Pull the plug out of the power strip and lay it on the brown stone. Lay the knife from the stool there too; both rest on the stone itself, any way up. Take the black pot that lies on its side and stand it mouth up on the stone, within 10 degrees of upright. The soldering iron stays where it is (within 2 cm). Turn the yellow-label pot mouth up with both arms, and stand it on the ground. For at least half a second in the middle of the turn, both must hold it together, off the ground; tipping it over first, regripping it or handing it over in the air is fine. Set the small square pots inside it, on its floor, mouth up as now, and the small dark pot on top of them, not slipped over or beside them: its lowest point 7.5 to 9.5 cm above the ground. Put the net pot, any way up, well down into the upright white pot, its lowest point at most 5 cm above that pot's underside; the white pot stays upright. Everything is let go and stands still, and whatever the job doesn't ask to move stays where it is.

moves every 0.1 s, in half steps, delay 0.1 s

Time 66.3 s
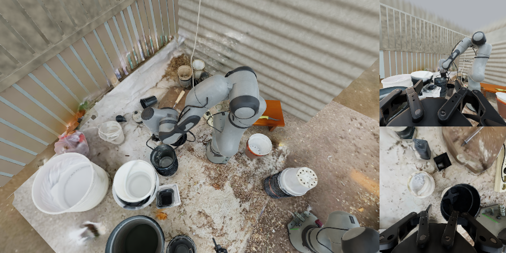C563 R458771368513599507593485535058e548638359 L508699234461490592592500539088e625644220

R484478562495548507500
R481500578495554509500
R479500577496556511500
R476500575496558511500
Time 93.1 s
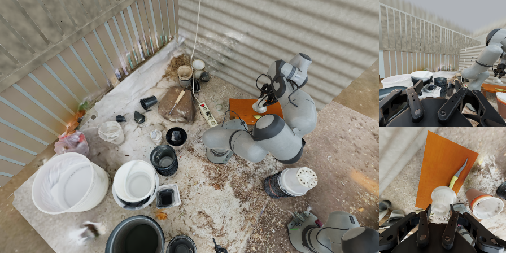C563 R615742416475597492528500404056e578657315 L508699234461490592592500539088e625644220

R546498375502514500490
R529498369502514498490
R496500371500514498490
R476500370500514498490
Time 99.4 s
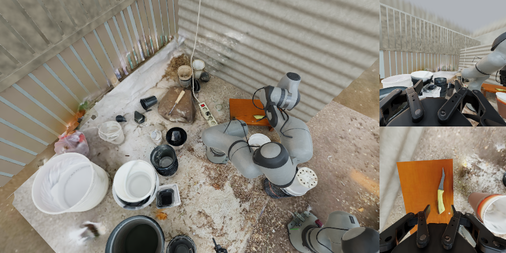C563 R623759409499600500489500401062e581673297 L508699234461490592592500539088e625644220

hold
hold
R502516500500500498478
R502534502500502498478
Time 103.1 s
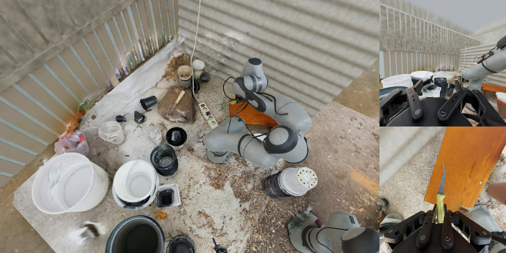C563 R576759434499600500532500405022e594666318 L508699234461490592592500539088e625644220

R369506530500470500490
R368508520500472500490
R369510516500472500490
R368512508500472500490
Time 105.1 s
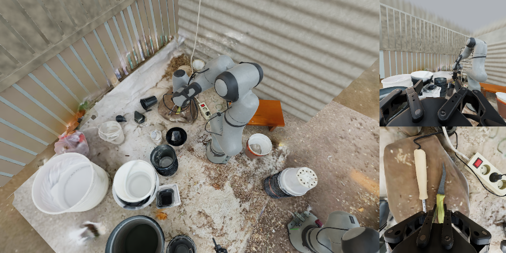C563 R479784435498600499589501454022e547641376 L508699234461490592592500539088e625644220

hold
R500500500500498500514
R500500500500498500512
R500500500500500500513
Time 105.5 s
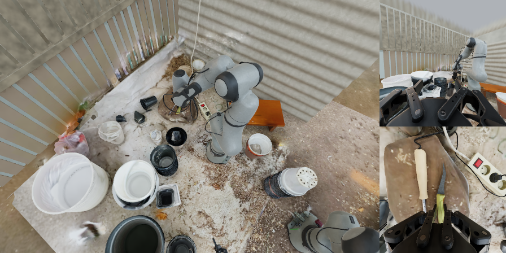C563 R479784435498600499589501454026e547641376 L508699234461490592592500539088e625644220

hold
hold
hold
R500486500
R500472500
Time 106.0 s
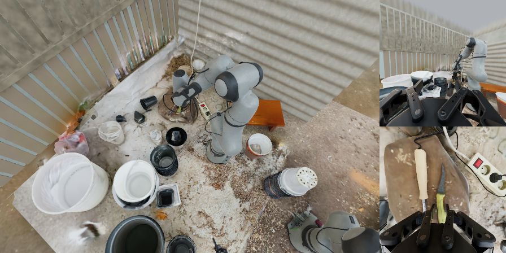C563 R479784435498600499589501454035e549641376 L508699234461490592592500539088e625644220

R512446500
R522432500500498500500
R562452497500492500500
R596482494500488500500
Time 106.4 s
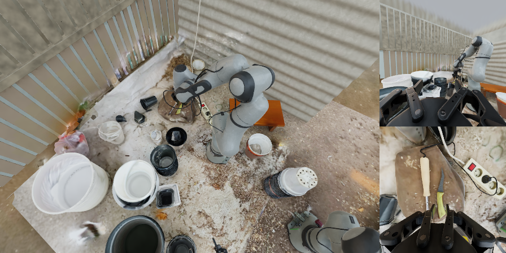C563 R482774436498600499590502456035e563643374 L508699234461490592592500539088e625644220

R624506489500486500500
R632504490502484502500
R637514493502484500500
R632524492502484502500
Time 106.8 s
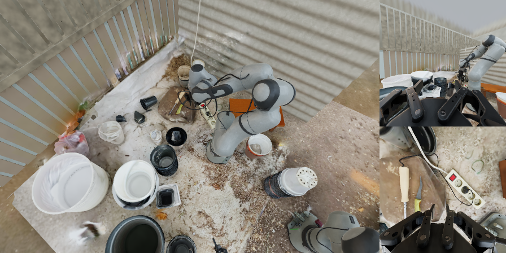C563 R508774434498600499594502465035e585650364 L508699234461490592592500539088e625644220

R608536492500484500500
R586540495500488500500
R557532499500492500500
R536522500502494500500
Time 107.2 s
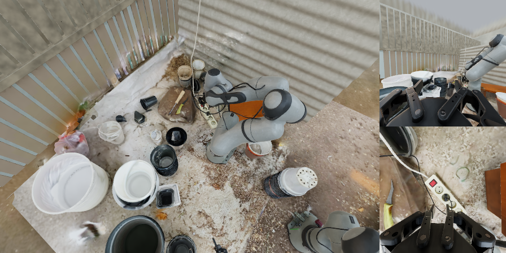C563 R529781433497600499597502474035e594655352 L508699234461490592592500539088e625644220

R518510499
R506504499
hold
hold
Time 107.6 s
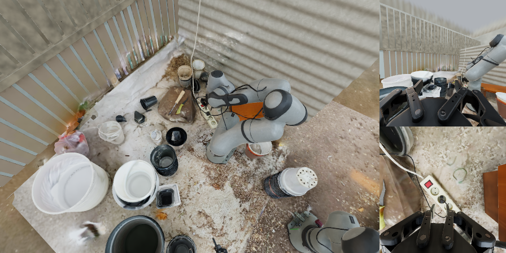C563 R532783433497600499597502476035e594655352 L508699234461490592592500539088e625644220

R500512500
R500524500
R498546500
R498558502498500498500
R498556502
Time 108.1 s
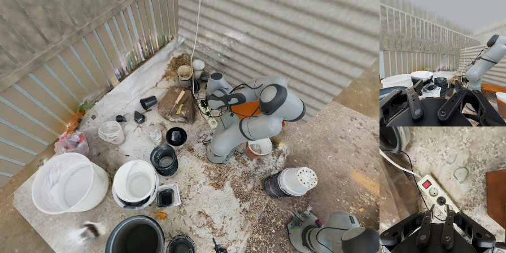C563 R532789432498600499597502477035e591653357 L508699234461490592592500539088e625644220

R497544505
R498528502e492502534
R502518500e505508519
R500508502
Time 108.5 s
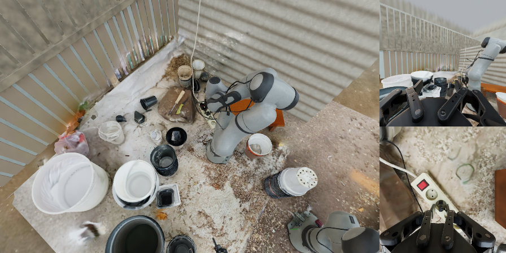C563 R532797432499600498597501477035e584650368 L508699234461490592592500539088e625644220

R500502500
hold
hold
hold
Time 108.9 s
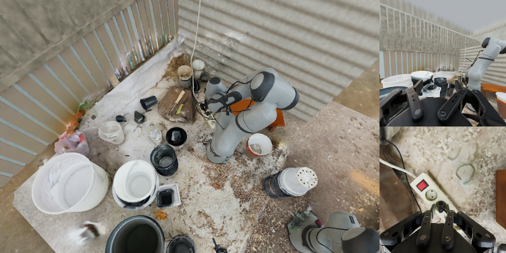C563 R532798433498600498597501477035e585650369 L508699234461490592592500539088e625644220

R500500500500502500466
R500500500500502500466
R500500500500500500469
R500500500500500500480
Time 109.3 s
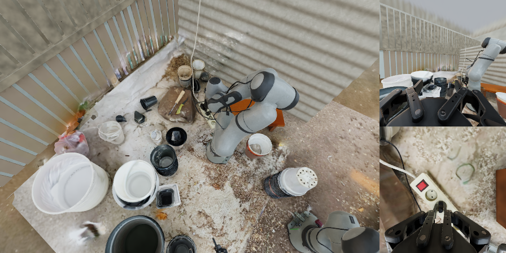C563 R532798433498600498597501476017e585650369 L508699234461490592592500539088e625644220

R500500500500500500488e514508498
R500498500500500500488e516508497
R500492500500500502488
R502486500
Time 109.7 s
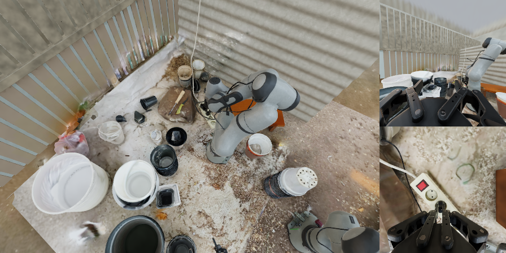C563 R532798433498600498597501476013e587651368 L508699234461490592592500539088e625644220

R500478498
R499472496
R497456496
R499442496
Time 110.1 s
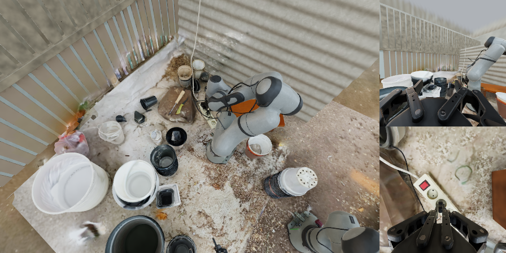C563 R532793433498600499597502476013e590653362 L508699234461490592592500539088e625644220

R501436496
R501438494
R499454494
R499470496
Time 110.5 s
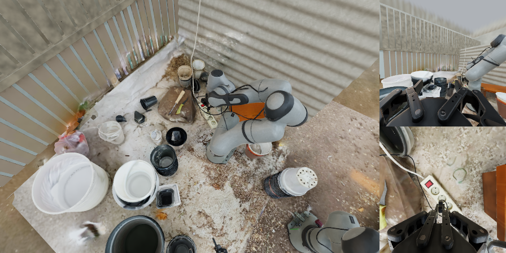C563 R532781433498600499597502476013e597657350 L508699234461490592592500539088e625644220

R500488498
R498494498e511508502
Re509508503
hold
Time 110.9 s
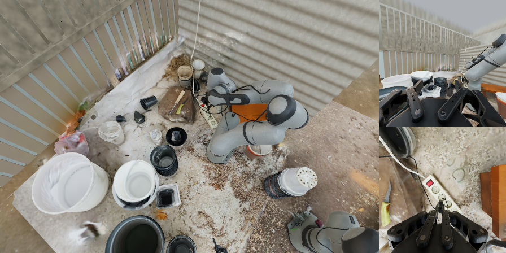C563 R532778432498600499597502476013e598659348 L508699234461490592592500539088e625644220

hold
hold
hold
hold
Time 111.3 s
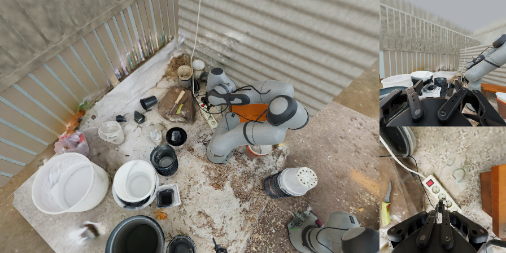C563 R532778432498600498597502476013e599659348 L508699234461490592592500539088e625644220

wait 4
R486498498500490498490
R471494499500482498490
R443486498500466500490
R426482496500452500490
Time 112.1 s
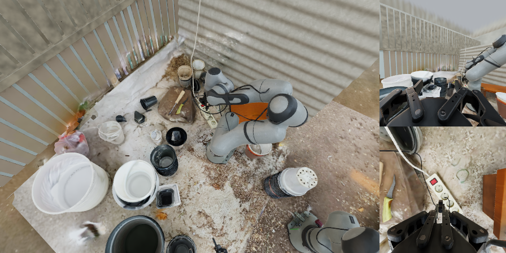C563 R527777432499600499599501487013e599659352 L508699234461490592592500539088e625644220

R409480491500444500490
R405478492502442498490
R406478494502442498490
R406478496500440498490
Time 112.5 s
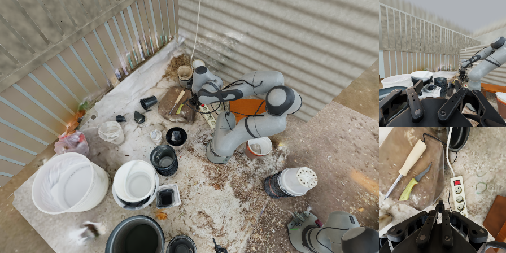C563 R508773430499600500596501529013e597659365 L508699234461490592592500539088e625644220

R416492496500448498490
R429508498500456498490
R459536499500472500490
R480550501500488502490
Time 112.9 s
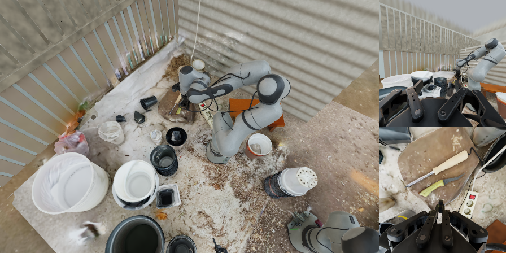C563 R492773429501600500579500562013e588656379 L508699234461490592592500539088e625644220

R499546504
R498530500
R498512502
R498504502
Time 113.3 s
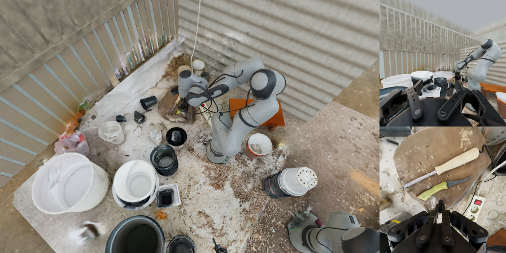C563 R491780429500600500577500564013e583654383 L508699234461490592592500539088e625644220

hold
hold
hold
R500500502500500500518
R500500500500500500518
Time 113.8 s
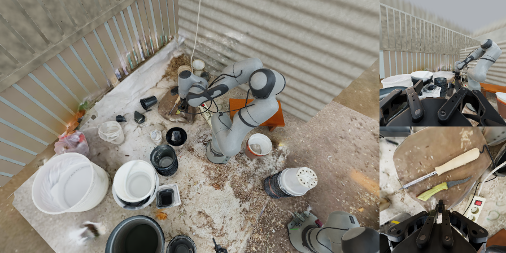C563 R490780429500600500577500564013e582654383 L508699234461490592592500539088e625644220

R500498500500500500518
R500500500500500500508
hold
hold
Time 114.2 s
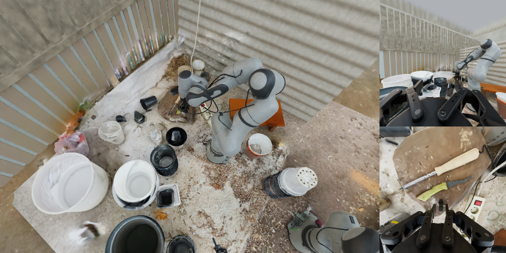C563 R490780429500600500577500564031e582654383 L508699234461490592592500539088e625644220

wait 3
R500480500500500500540
R500462500500500500540
R492440503500494498540
R483434505499488496540
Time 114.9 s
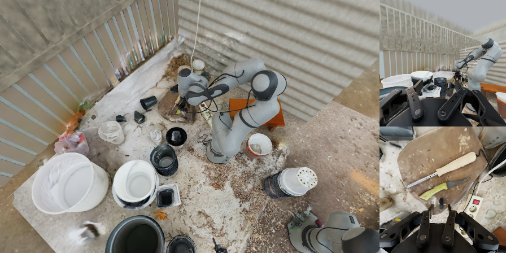C563 R490775429500600501576500565048e583654382 L508699234461490592592500539088e625644220

R454458514498472490536
R433486522498460486526
R418508530497456482517
R419506534497454484507
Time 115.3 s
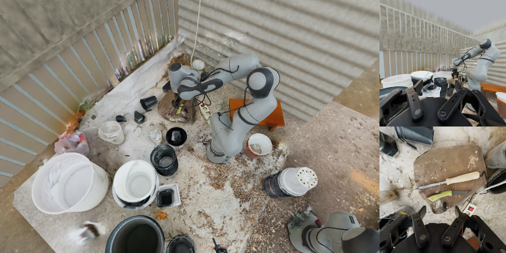C563 R480768432507600501558495581085e575653387 L508699234461490592592500539088e625644220

R424506533498456486500
R430508532498458486500
R428508530497456484500
R424506533499456484500
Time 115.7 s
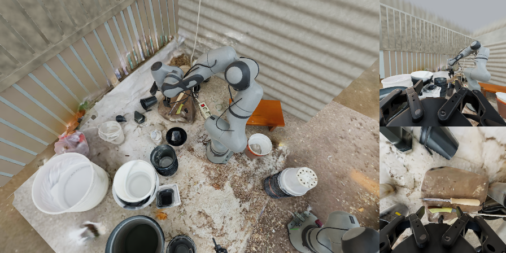C563 R464769438516599504526492596089e553651397 L508699234461490592592500539088e625644220

R421508536499452484500e414538555
R419512536497450482500
R413512539499448482500
R407510538499446482500
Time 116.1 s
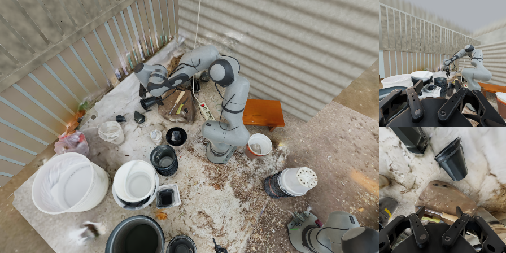C563 R446770444524596511488492599089e536659407 L508699234461490592592500539088e625644220

R409510538499448482500
R414510541499448480500
R425510535499456484500
R438508529500464486500
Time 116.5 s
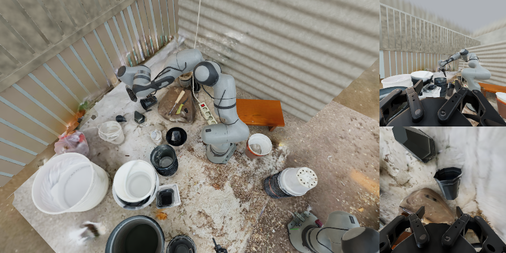C563 R428772451529593521449497586089e519670413 L508699234461490592592500539088e625644220

R461506521500476490500
R474506515501486494500
R491506508501492496500
R501506506
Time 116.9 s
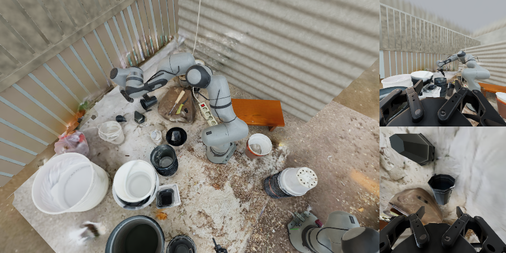C563 R419772455530592526436500576089e510676414 L508699234461490592592500539088e625644220

R503506504
R500506502
R500506502
R500504500
hold
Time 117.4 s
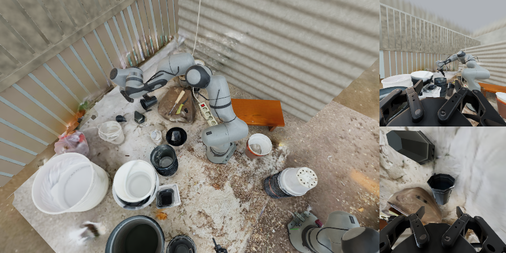C563 R419773455531591526435500576089e510676414 L508699234461490592592500539088e625644220

hold
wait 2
R498516500
R498530498
R496558501500496502500
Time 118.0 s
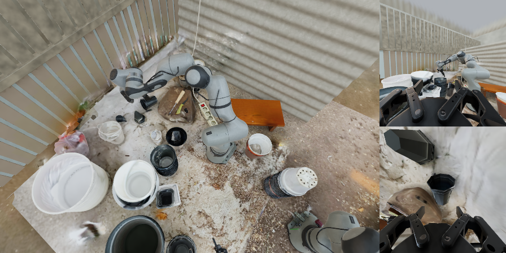C563 R419774455532591526435500576089e509678414 L508699234461490592592500539088e625644220

R497574505
R508574511
R513562516
R510538512
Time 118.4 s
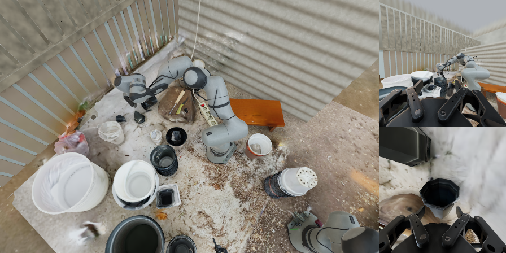C563 R420789456531591527434500575089e508683417 L508699234461490592592500539088e625644220

R509526507
R504510501
hold
hold
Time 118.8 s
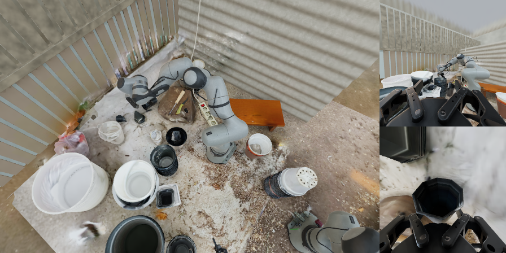C563 R422793458531591527434500575089e508685418 L508699234461490592592500539088e625644220

hold
hold
hold
hold
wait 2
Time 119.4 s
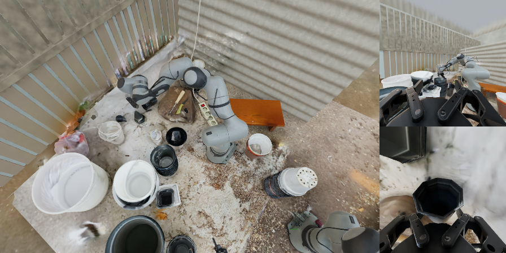C563 R422793458530591527434500575089e509685418 L508699234461490592592500539088e625644220

R500500500500500500460
R500500500500500500460
R500500500500500500460
R500500500500500500460
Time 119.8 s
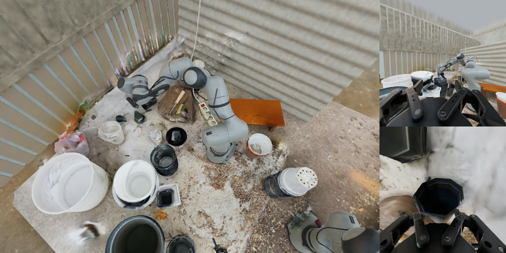C563 R422793458530591527434500575077e509684418 L508699234461490592592500539088e625644220

R500486500500500500460
R500474500500500500460
R502446500
R502430500
